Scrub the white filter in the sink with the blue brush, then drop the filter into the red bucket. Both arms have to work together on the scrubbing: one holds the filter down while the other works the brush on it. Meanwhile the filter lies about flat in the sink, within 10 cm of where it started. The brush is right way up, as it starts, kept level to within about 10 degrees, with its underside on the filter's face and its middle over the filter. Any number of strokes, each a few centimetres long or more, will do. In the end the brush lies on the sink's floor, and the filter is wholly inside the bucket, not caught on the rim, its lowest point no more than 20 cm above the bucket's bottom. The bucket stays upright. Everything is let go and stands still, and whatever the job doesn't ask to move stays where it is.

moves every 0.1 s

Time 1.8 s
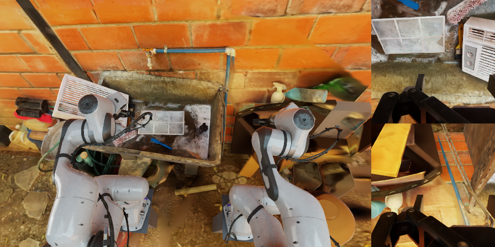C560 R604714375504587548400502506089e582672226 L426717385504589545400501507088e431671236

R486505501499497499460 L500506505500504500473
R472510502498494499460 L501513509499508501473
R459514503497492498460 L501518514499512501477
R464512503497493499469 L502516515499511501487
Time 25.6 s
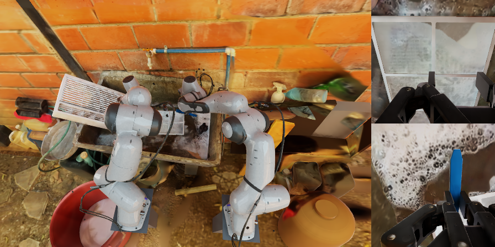C560 R512800444500600499476499403017e569683354 L443797440519598497501503600062e456667347

R534493510501508499490 L520488511494500508500
R534498511501507500490 L522490514494500509500
R532502510501507500490 L522491516493500510500
R532506510501507500490 L523490518493500511500
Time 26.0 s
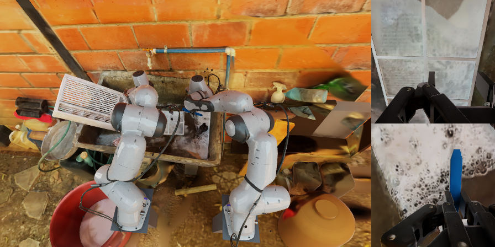C560 R522802447500600499470499405017e573682354 L452795445514599492501508600062e461670349

R526504509501506500490 L518491515494499509500
R518505508501504500490 L515492514495499509500
R510507507 L512492511495499508500
R506508506 L510491510496499508500
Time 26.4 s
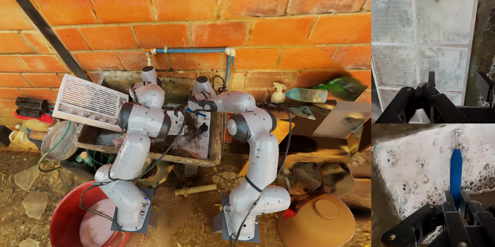C560 R528805448500600499467499406017e575682355 L458795450508599489501511599062e464674351

R504509507 L509491509496500507500
R504509508 L508491507497500506500
R504508509 L506491505497499506500
R504507509 L505490504497499506500
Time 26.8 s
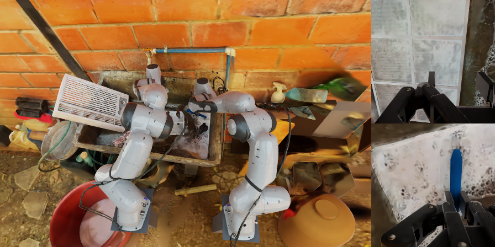C560 R529807447500600499466499406017e575683355 L462795452505599487501513599062e466677353

R504507509 L504490503497499506500
R504507510 L504490503497499506500
R504506510 L503490502497499505500
R504503510 L501491501498500505500
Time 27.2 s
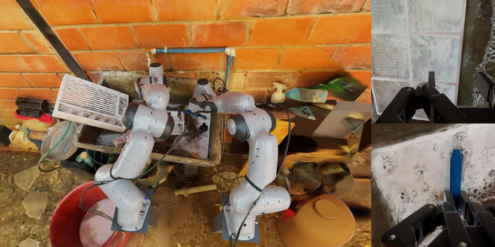C560 R530809447500600498466498406017e575684356 L464794454503599486501514599062e467679354

R503503510 L499491499498500504500
R503503510 L497491498498499504500
R503503510 L497490497498499504500
R503503510 L496490497499499503500
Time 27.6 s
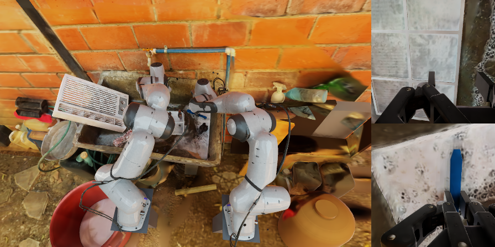C560 R530809448500600499466499406017e576684356 L464794454502599485501515599062e468680355

R503503509 L496490497499499503500
R502503508 L497491497
R501503506 L498492497
R500502504 L499493497
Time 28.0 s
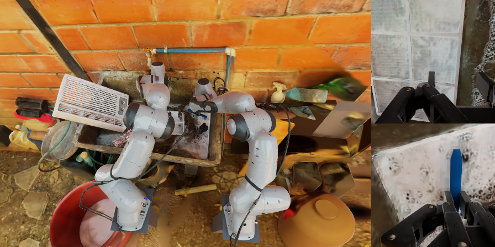C560 R530809449500600500466499406017e576684356 L463793454500599484500516599062e468680354

R499502503 L499495497
R499502502 L500497497
R499502502 L500499497
R499502501 L500500497
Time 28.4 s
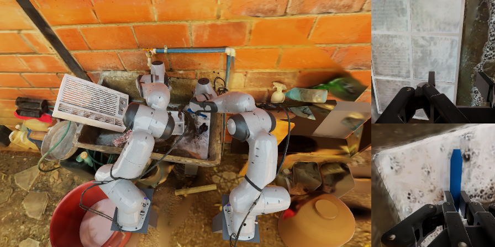C560 R530809450499600500466500406017e576684356 L463792454500599484500516599062e468679354

R499502501 L500501497
R499502501 L500501497
R499502501 L500501498
R499502501
R499502500
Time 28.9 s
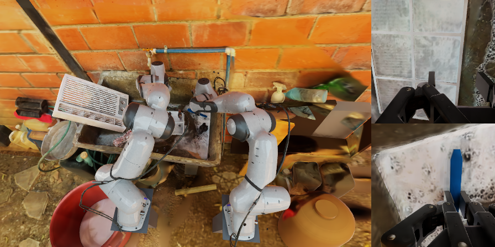C560 R530809450499600500466500406017e576685356 L463792453500599484499516599062e468679354

R499502500
R499502500
R499502500
R499502500
R499502500
R499502500
R499502500
R499502500499499499522
R499502500499499499522
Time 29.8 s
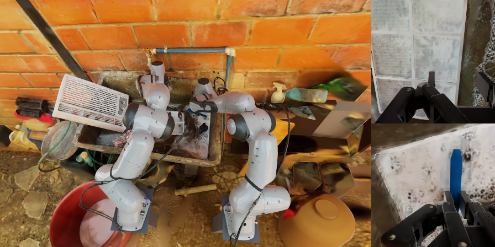C560 R531809450499600500466500406021e576685357 L463792453500599484499516599062e468679354

R499502500499500499521
R499500500499500499512
R499496501
R499494500
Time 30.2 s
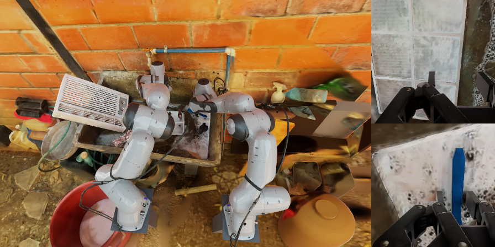C560 R530810450499600499466499406038e575686357 L463792453500599484499516599062e468679354

R500495498
R501497498
R502498498
R503498498
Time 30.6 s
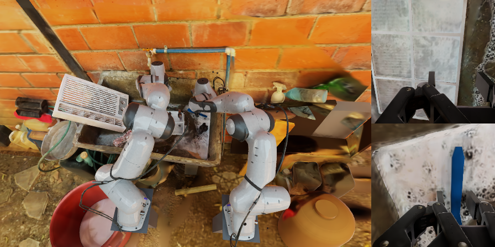C560 R530810450500600499466499406038e575686357 L463792453500599484499516599062e468679354

R502498498
R501498499
R501498499
R501498499
R501483498
R501468498
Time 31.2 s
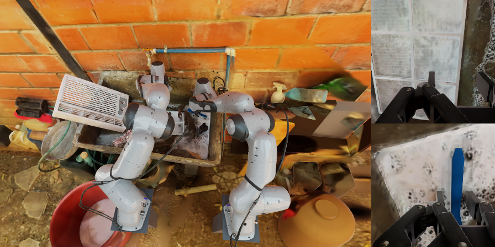C560 R530808450501600499466499406038e575685357 L463792453500599484499516599062e468679354

R501455498
R500461496
R501460492
R503461487
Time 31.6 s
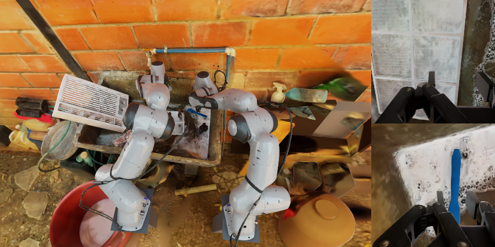C560 R531796452503600500466501406038e575679353 L463792453500599484499516599062e468679354

R506459483499500503500
R506469483499500503500
R510466480498500503500 L501514500
R512464477498500503500 L501527500
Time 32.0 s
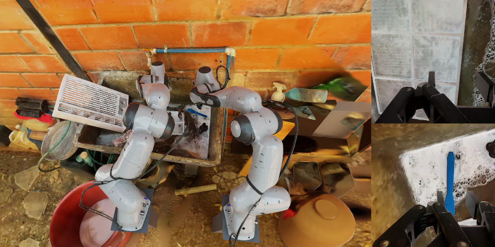C560 R533785450503600501466502406038e577673348 L464793453500599485499515599062e468679354

R513460475498500503500 L502539501
R511468477498499503500 L501535502
R512468475498499502500 L500529503
R512468472498499503500 L500521505
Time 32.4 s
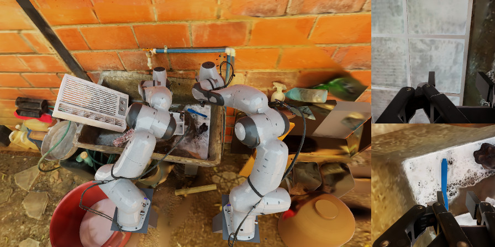C560 R537773447503600500465501406038e579667342 L464803452498599484500516599062e469683356

R513465470499499503500 L501516505
R510472474499499503500 L501511506
R510470472 L502510506
R510469470 L502510506
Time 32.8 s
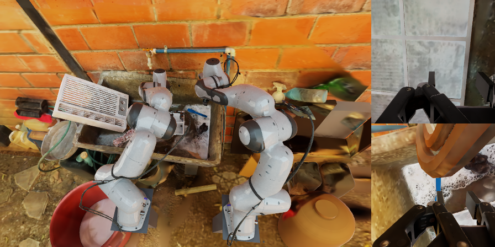C560 R540763442502600500465501406038e580660335 L464806452498599484500516599062e469684357

R510467469499499503500 L502511506
R509473473 L502509506
R508475475 L502508506
R507480477 L502507506
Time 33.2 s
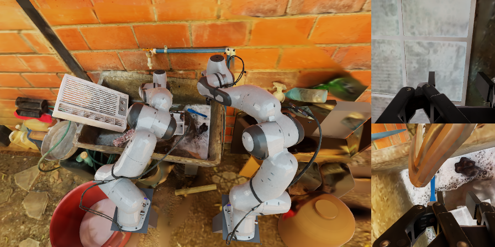C560 R543754437502600500465501406038e581656328 L464807452498599484500516599062e469685357

R506483479 L502506506
R505486481 L502505506
R504488483 L502505506
R503491485 L502505506
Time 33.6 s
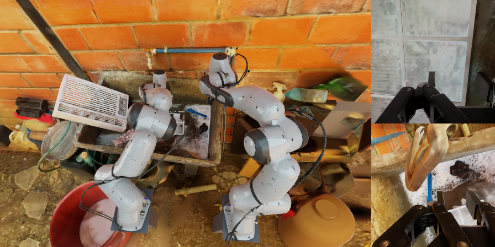C560 R546747433502600500465501406038e581653322 L464808452499599484500516599062e469685358

R502493486 L501504506
R501495487 L500503506
R501496488 L501502504
R500498490 L501501502
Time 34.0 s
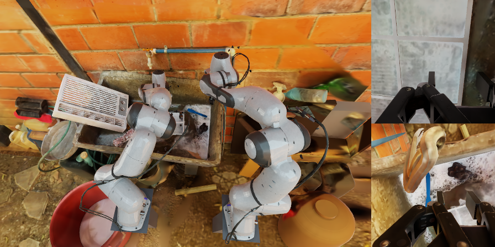C560 R547745431502600500465501406038e581651320 L464809454500599485499515599062e469686359

R499500491 L502501500
R498502493 L501502499
R498503493 L500502499
R498504494499499503500 L500503499
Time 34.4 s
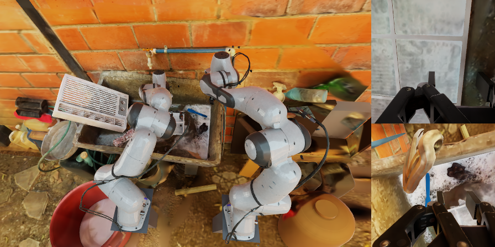C560 R547744430502600500465501406038e581651319 L464810454500599485500515599062e469687359

R498504494499499503500 L499502499
R499503495
R499501497
hold
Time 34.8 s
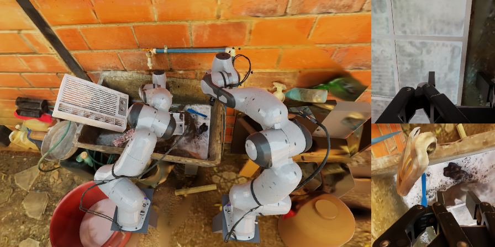C560 R547745429500600498466498406038e582651318 L464811454500599485500515599062e469688359

hold
R499500502
R499501503
R500501503
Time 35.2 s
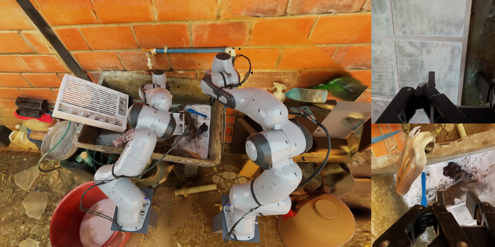C560 R546745429500600499466499406038e582651318 L464811454500599485500515599062e469688359

R500501502
R500501502
hold
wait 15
R502491491500493499500
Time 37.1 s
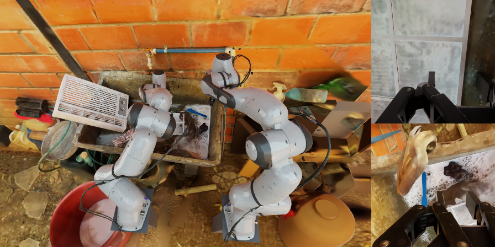C560 R546745429500600499467499406038e582651317 L464811454500599485500515599062e469688359

R505482482500487499500
R509475473500482499500
R513471465499479499500
R526474465499483499500
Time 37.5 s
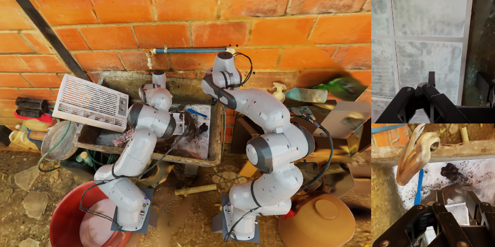C560 R548740426499600500484500401038e581649313 L464811454500599484500516599062e469688359

R534479468499487499500
R537486473499492499500
R534492478498494499500
R528496481498496499500
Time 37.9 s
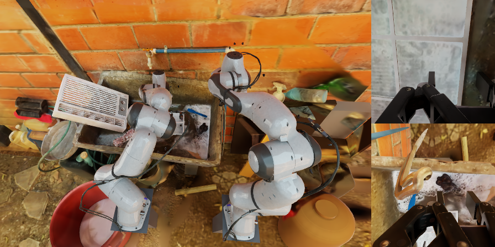C560 R557736422500600501493501400038e582647305 L464811454500599484499516599062e469687359

R521497484498497500500
R517497485
R514497486
R512496487498499500500
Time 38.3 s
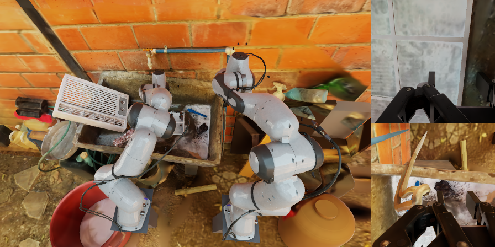C560 R563736421500600501495501400038e582646304 L464810454500599484499516599062e469687359

R511496487
R511496487498498500500
R511496487
R508497487
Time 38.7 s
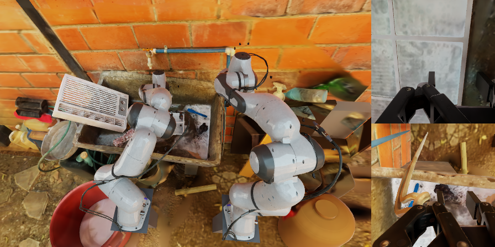C560 R565735421500600501497501400038e582646303 L464811454500599484499516599062e469687359

R505497487
R503497487
R502497487
R502496488
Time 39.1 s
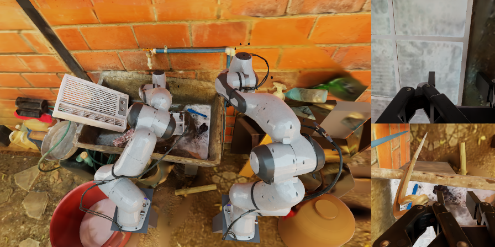C560 R566735420500600500497500400038e582646303 L464811454500599484499516599062e469687359

R502496490
R502497493
R501499496
hold
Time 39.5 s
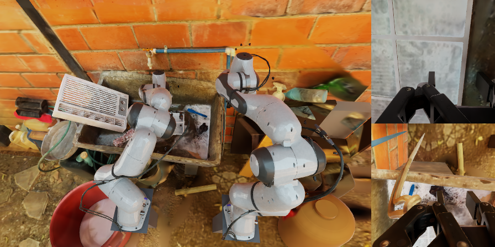C560 R566734418500600499497499400038e582646301 L464811454500599484499516599062e469687359

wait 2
R500501502
R499500502
R499500502
R499500502
R499500502
R499500502
R499500502
R499500502
R499500502
R499500502
R499500502
R499500502
R499500502
R499500502
R500500510
R500499517
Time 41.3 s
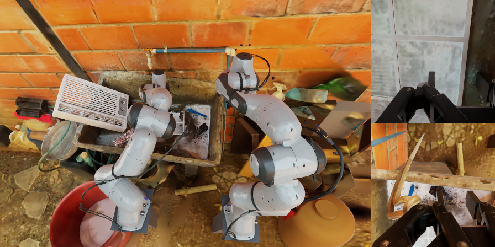C560 R566735418500600499497499400038e582646302 L464811454500599484500516599062e469687359

R502499522
R503500524
R505500523
R507500523
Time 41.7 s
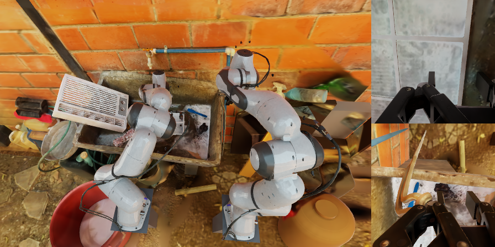C560 R566734423498600499497499400037e583647306 L464811454500599484500516599062e469687359

R507500524
R507501523
R507501521
R506501517
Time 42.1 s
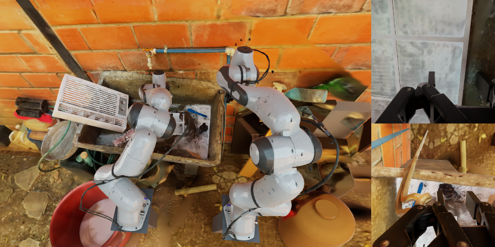C560 R566734428498600498498498400037e584648311 L464811454500599484500516599062e469687359

R506501516
R506501515501501497500
R506501516501501497500
R506501517501501497500
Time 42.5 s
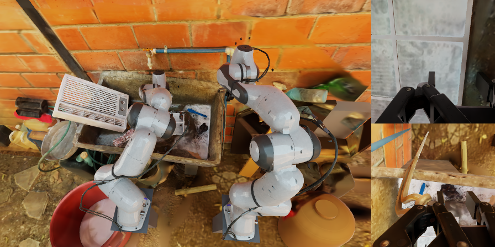C560 R567734430498600498498498400037e585649313 L464811454500599484500516599062e469687359

R505501514501501497500
R504501512501501498500
R504501509501501498500
R504500508502501498500
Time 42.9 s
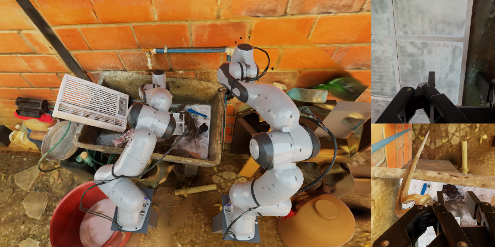C560 R567734431498600498498498400037e585650315 L464811454500599484500516599062e469687359

R504500507502501497500
R504500507502501497500
R503500506501501498500
R501501505
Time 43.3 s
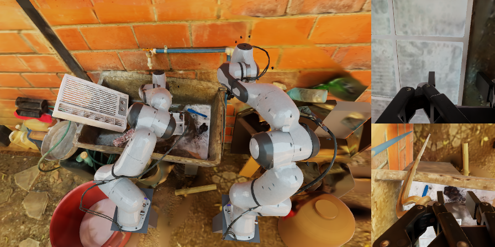C560 R568734433500600499498499400037e585650316 L464811454500599484500516599062e469687359

R500501503
R499501502
hold
hold
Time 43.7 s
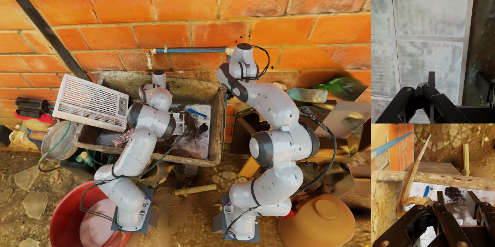C560 R568734433500600499497499400037e585650316 L464811454500599484500516599062e469687359

hold
hold
hold
hold
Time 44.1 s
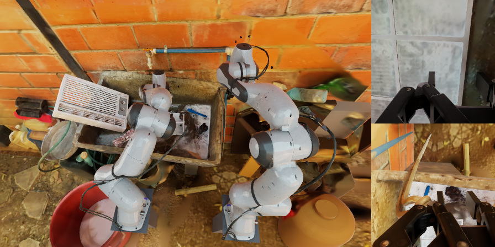C560 R568735433500600499497499400038e585650316 L464811454500599484500516599062e469687359

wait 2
R500499494 L500499498
R499498489 L500499496
R498497484 L500498491
R498497480 L500496486
R498495472 L501496482
R498493464 L501496480
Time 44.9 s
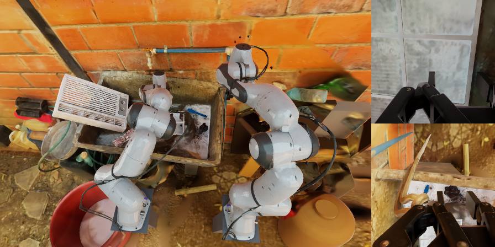C560 R567734432501600499498499400038e585649315 L465810450500599483500517599062e469685358

R498492458 L502497479501501500500
R498491455 L502498479
R498491454 L502499479502502501500
R498492453 L502500478502503500500
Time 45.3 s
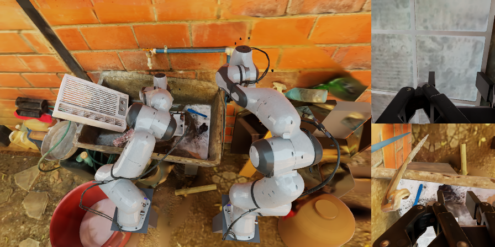C560 R566731425501600499497499400038e583647307 L466809445500598482501518598062e470682355

R498493453 L502500478502503500500
R499494453 L502500478502503500500
R500496461 L502500478502504500500
R501499469 L502500478502504500500
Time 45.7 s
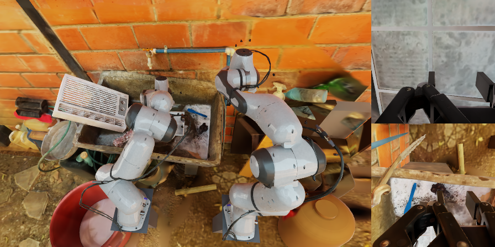C560 R566729418501600500497500400038e582646300 L468809438499598482503518598062e470678351

R502501475 L503500478502504499500
R502503480 L503500478503504499500
R501503482 L503500478503504499500
R501503483 L503500478502505499500
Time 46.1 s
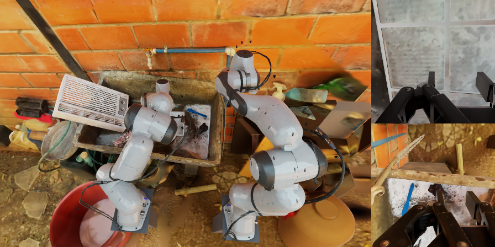C560 R566729415501600500496500400038e582645297 L469809432498598482505518598062e471674348

R501501485 L503500478502505499500
R501499489 L503500479502505499500
R501499493 L504500479502505499500
R501499497 L504500479502505499500
